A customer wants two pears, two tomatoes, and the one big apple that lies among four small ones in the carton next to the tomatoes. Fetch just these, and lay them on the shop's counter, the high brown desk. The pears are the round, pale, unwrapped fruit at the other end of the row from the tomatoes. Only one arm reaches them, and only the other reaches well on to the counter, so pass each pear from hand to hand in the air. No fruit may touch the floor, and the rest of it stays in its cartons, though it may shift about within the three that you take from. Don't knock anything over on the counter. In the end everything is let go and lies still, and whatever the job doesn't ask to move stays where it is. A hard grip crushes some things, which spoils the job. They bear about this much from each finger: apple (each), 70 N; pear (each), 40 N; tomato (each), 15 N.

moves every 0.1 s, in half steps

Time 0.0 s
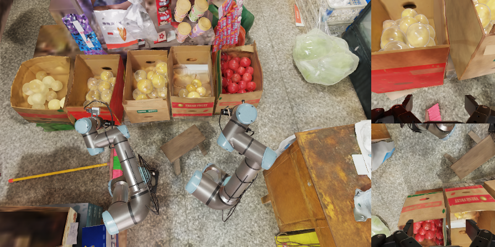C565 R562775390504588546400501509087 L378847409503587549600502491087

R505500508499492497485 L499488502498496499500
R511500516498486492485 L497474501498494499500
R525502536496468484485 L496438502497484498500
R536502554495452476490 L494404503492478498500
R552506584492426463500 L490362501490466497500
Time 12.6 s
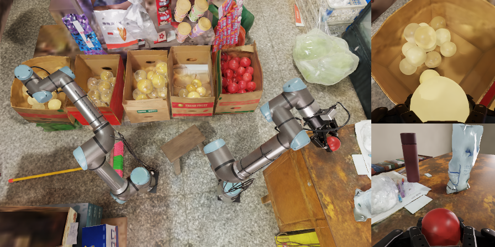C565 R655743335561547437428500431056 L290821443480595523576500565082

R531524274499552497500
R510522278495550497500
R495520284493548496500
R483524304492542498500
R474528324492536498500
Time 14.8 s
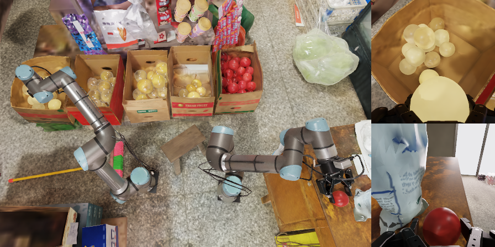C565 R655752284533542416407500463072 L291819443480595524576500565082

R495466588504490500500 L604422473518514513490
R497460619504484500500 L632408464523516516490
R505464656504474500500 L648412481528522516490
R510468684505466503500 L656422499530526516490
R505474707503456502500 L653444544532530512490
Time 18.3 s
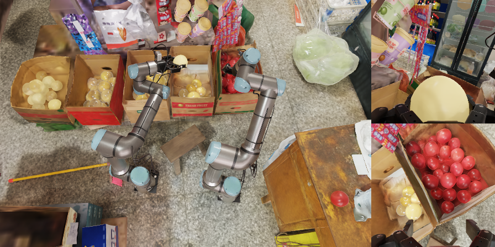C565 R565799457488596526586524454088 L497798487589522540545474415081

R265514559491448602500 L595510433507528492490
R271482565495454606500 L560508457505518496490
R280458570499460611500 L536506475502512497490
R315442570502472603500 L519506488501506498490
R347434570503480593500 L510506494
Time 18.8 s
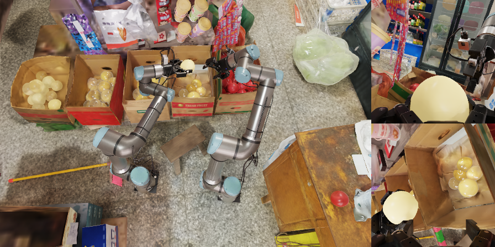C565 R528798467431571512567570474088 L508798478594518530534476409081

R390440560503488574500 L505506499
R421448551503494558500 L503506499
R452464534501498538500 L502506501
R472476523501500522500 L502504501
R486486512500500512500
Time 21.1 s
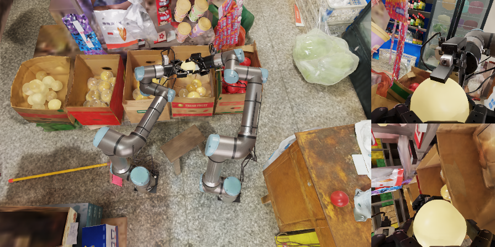C565 R502800477412547509544587477088 L509799478594518530534476409081

R462518501
R473512498
R482506499
R489502498502500501460
R494500499502500501460
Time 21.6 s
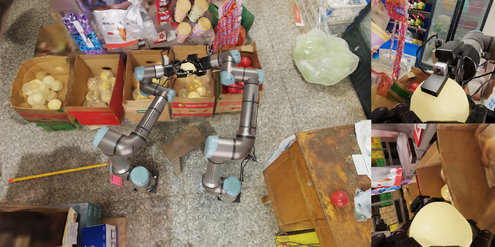C565 R497802477412547509544587477088 L509799478594518530534476409081

R497498498502500501460 L500500500500500500514
L498500499500500500506
R499496497502500501471 L500502500500500500506
R499496497500500500473 L501502498500500500506
R499496497500500500473 L501502498500500500506
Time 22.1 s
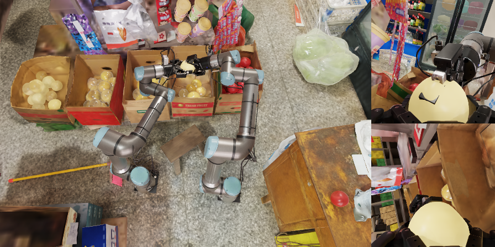C565 R497802477412547510544587477072 L509799478594518530534476409087

R501498498500500500474
hold
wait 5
R505500503 L491498499
R511502504 L481496496
R530506508499500497490 L456492488
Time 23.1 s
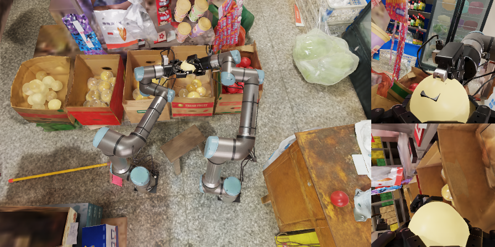C565 R498802477412547510544587477072 L508799478594518530534476409087

R547512511500500496490 L434488482
R578526506500502481490 L406484479499498502500
R604536501499504469490 L386482477
R632544485499510451490 L362482493495490504500
R652548471500514437490 L345482511492482505500
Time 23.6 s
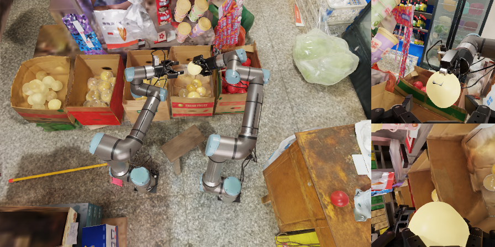C565 R510805477418557511553581477072 L494797476593519532535476410087

R680538458501524419490 L329486541488468509500
R703528448503532409490 L317490566484458511500
R723508446504540403490 L304496584480448514500
R735490444507548402490 L292500593476442516500
R736464442509552406490 L288506588476440516500
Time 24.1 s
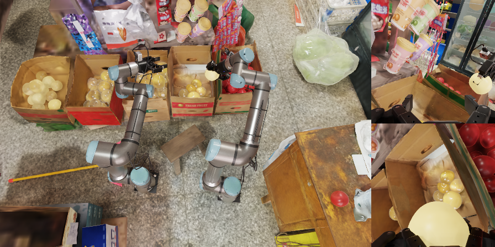C565 R540809470455587523580550466072 L466796486583527549556471422087

R736446439512556409490 L285508580476440516500
R730426434515558416490 L279512564475440518500
R723410430515558420490 L271512553475440518500
R713394422519558425490 L265514536473440519500
R704386414518560430490 L260516521473440519500
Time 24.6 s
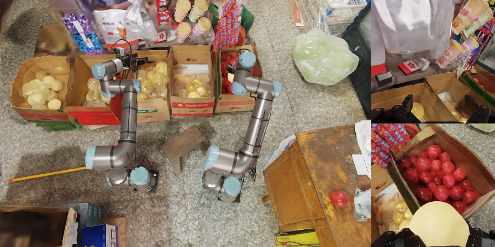C565 R574798460505594535581517444072 L433797496561542568579469448087

R688376406520558435490 L257518503471440518500
R674372403520558438490 L256518488471442518500
R663364394523558442490 L263518472471444518500
R654358384523558442490 L272518458472446516500
R644350374525558445490 L276518442470446515500
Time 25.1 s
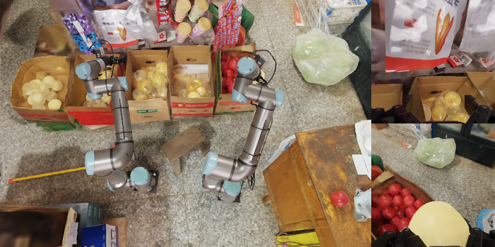C565 R600779445545581537564500423072 L397800494534557575593471479087

R634346363525558445490 L277520429470448515500
R626346354526560448490 L278518411468448516500
R618348347525560450490 L281518399468448516500
R620364341522566455490 L289516382468448516500
R622378337519568460490 L293516371466448515500
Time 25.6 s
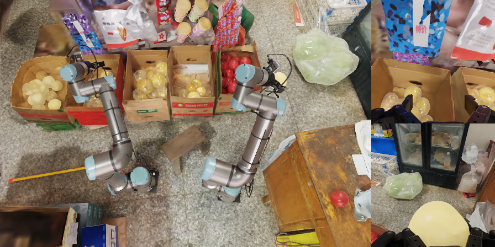C565 R618759425572563529539497408072 L367802482511569571597477507087

R632402332514576469490 L308514361467450513500
R638422329508580475490 L319510354467452513500
R639438327505584480490 L331510342468454511500
R638450326501584482490 L337508332466454510500
R632458320499586483490 L341508332466456510500
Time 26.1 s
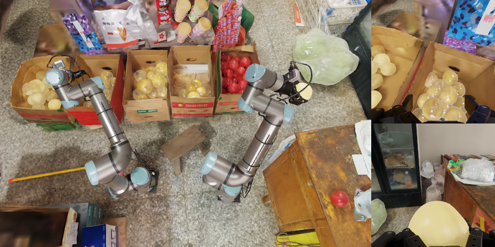C565 R640745397587549495495500400072 L337804458488582556592489537087

R627462313497586485490 L347508335465456507500
R620474304497580489490 L345520369465460505500
R615486298499574495490 L341530399465464500500
R609504295502562501490 L339550447468468495500
R604518292504552505490 L335566484469472489500
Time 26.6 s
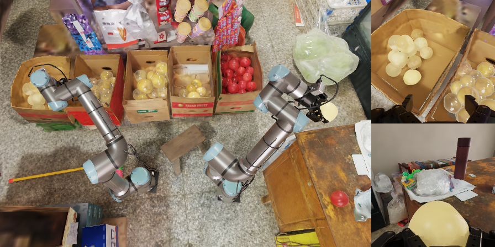C565 R659741367580545460456500410071 L313807440476590537583498556087

R595528291506540506490 L346578509475476487500
R589532290507530504490 L357584522478480487500
R576528292503524499490 L385576522484484488500
R565524295499518495490 L410564519487488490500
R551520316495514492490 L442544512492492493500
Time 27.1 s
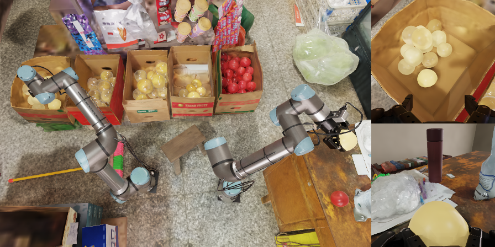C565 R672746336572548449441502419071 L293818443479594525577500564087

R538520337491510492490 L465528507494496494500
R529524373491508492490 L482516503
R524528400491506495490 L490510501
R519530432493504496490 L495506501
R517530456 L496504500
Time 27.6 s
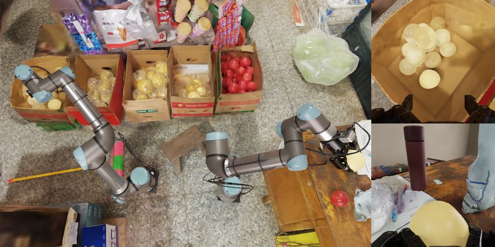C565 R676749317571543444438500421071 L290820444480595523576500565087

R511524474
R508518486
R507512492500500500517
R505508496500500500517
R504504498500500500517
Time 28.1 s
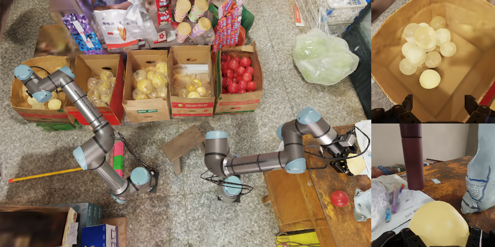C565 R677751315571542444438500422074 L290821443481595523576500565087

R503502499500500500517
R503502499500500500512
hold
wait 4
R494496506 L498508503500492500500
R488490512 L494518506498484496500
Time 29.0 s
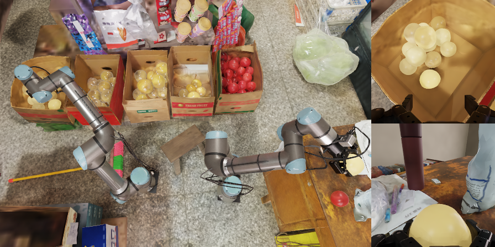C565 R677752315571542444438500422088 L290821443480595523575500566087

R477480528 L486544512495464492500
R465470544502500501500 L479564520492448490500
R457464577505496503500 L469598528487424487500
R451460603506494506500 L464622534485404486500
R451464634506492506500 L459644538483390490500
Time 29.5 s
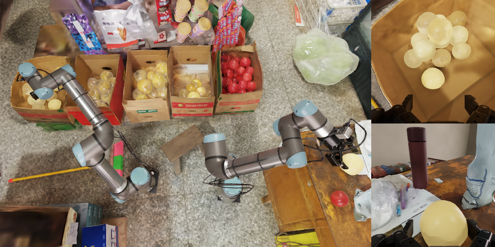C565 R672748323571544445439501421088 L286831446480597512552500585087

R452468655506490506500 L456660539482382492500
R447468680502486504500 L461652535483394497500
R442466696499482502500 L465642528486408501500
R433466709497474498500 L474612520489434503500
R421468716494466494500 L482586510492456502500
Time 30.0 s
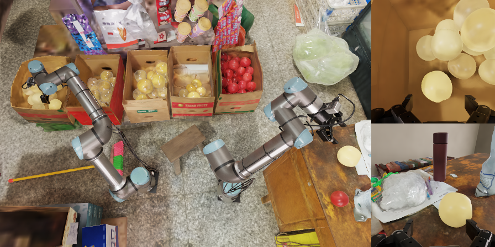C565 R665743351574547452445501416088 L281852451480598494503506600087

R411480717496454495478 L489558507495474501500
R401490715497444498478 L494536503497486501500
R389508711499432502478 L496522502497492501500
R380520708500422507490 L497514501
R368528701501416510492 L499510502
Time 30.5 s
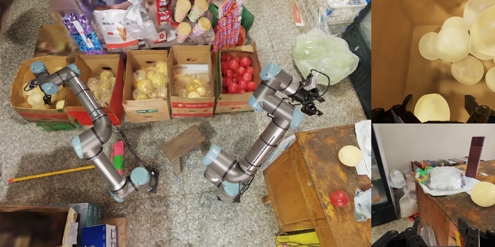C565 R650742383586546476473499404066 L280857451480598491494508600087

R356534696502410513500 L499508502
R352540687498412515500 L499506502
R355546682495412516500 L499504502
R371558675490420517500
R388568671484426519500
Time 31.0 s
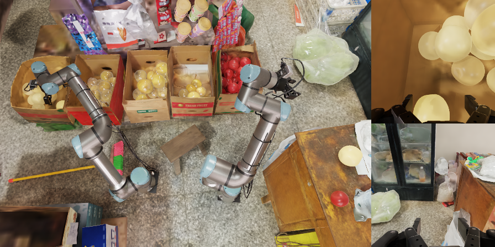C565 R630749412584553514518497402066 L280858452480597490494509599087

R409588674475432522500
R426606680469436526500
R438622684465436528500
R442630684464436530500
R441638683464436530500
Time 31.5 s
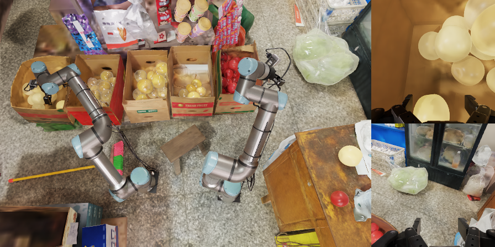C565 R620763436569566530548488413066 L280858452480597490494509599087

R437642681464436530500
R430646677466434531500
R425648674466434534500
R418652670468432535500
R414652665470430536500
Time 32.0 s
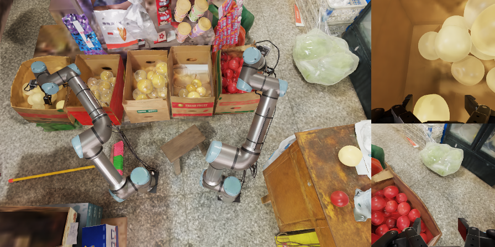C565 R609788466543583536579485440066 L280858452480597490494509599087

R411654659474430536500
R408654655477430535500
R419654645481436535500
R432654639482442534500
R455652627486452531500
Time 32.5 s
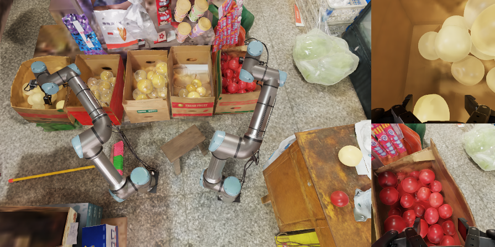C565 R596811489514593535596496473066 L280858452480597490494509599087

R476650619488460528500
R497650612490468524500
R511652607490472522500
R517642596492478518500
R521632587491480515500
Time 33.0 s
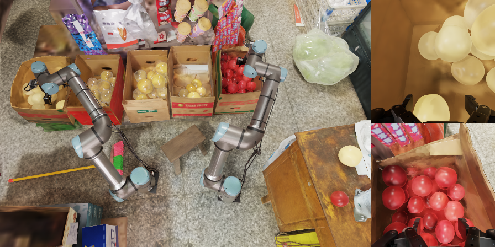C565 R595834506496595531599508489066 L280858452480597490494509599087

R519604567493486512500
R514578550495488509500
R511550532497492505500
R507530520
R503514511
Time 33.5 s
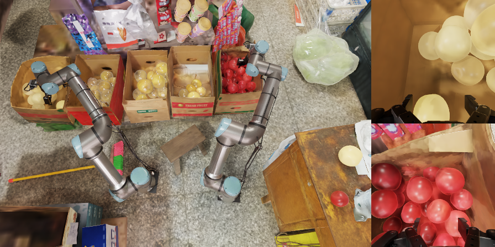C565 R597845513490596528599512495066 L280858452480597490494509599087

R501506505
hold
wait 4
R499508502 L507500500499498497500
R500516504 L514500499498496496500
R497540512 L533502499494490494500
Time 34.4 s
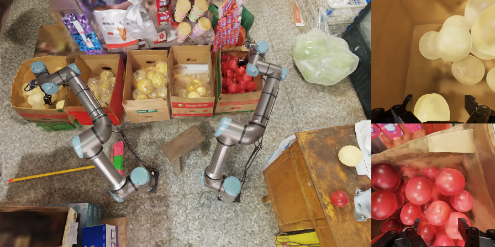C565 R598846514490596528599512496066 L280858452481598490493509599087

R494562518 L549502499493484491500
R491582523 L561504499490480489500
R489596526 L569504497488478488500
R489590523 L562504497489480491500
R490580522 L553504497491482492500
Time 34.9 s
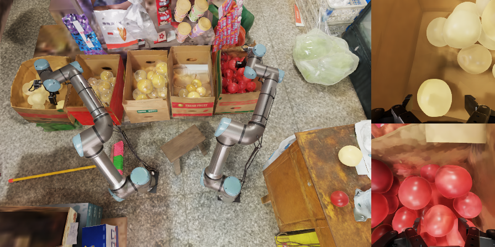C565 R597858517490596528599512495066 L289858451487598484484514598087

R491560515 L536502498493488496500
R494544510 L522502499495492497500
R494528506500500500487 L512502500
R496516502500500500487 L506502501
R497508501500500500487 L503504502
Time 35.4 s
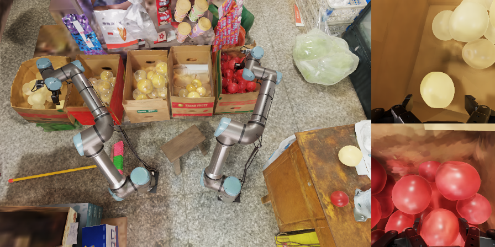C565 R596864519490596528599512495060 L292858451489598481480517597087

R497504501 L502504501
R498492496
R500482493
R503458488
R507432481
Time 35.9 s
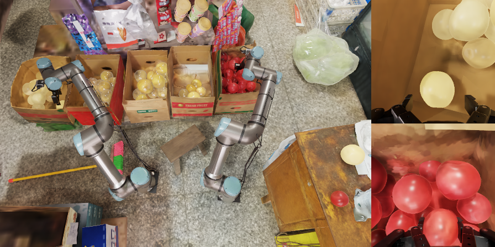C565 R596863519490596527599512495053 L292858451489597481480517596087

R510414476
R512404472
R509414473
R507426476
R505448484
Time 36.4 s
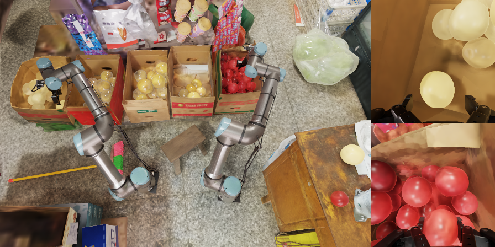C565 R597851515490596527599512495053 L292858451489597480480517596087

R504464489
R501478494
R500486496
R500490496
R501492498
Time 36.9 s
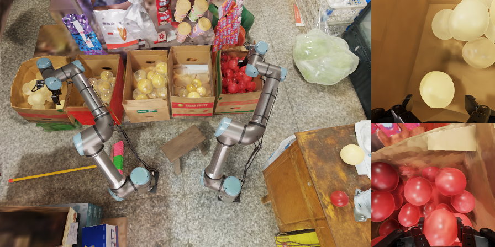C565 R598848515490596527599512495053 L292858451489597481480517596087

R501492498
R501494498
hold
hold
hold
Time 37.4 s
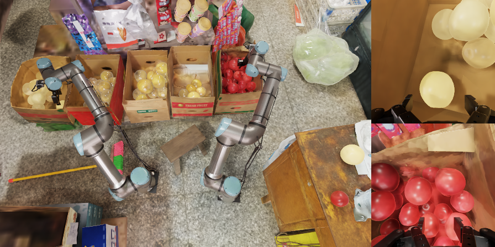C565 R598847514490595528599512495053 L292858451489597481480517596087

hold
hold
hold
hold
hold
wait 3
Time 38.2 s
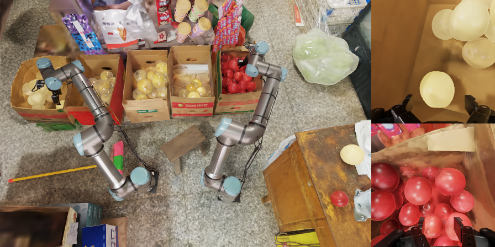C565 R598847514490596528599512495053 L292858451489597481480517596087

R495500492497508501526 L498510499
R490502482495516501526 L497522498
R472504453488542505526 L495548492
R456504425483564506526 L493570489
R439506392475590506513 L490590485
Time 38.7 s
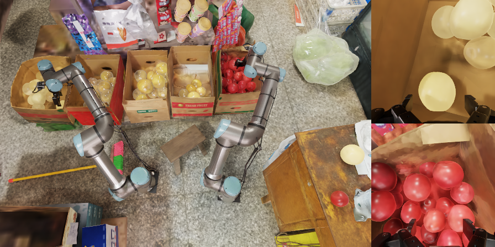C565 R596848511492596526598513485080 L292862450489597481480517596087

R427508368470610508500 L491604481
R425510360468616507500 L491596481
R426510361469616505500 L491586483
R440508386475594504500 L494564487
R453504410480574502500 L494546490
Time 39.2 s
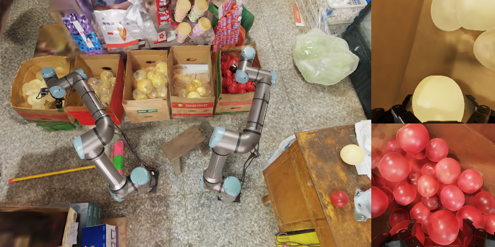C565 R585849492499599513574509433079 L291875448489597481480517596087

R470502441487548499500 L497528494500502500460
R482500464491528499500 L498516496500502500460
R489500479496514500500 L498508499500500500460
R494500490498506499500 L500504500
R497500494 L501490503500500500466
